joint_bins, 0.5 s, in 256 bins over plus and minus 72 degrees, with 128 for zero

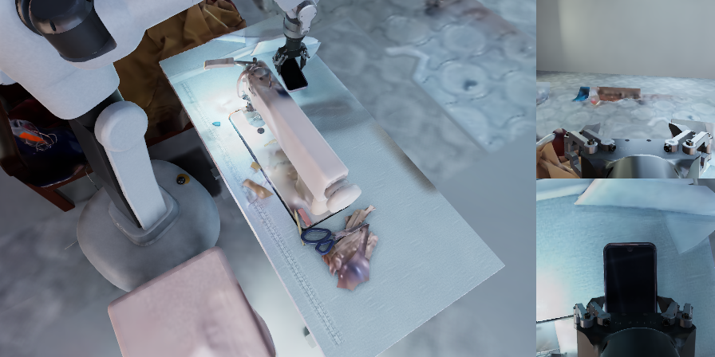R joints -147 -69 54 67 89 -25 -30, 560 -252 53, 5 9 -99, 85 -52 0, 79. L joints 86 -78 -33 -116 -11 27 4, 536 218 202, 95 -14 -29, -15 -99 -1, 102. Camera -165 -776 945, 35 31 -89, 65 -76 -1

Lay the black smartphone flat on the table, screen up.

112 121 123 97 115 146 107 95 128 128 128 128 128 128 128 255
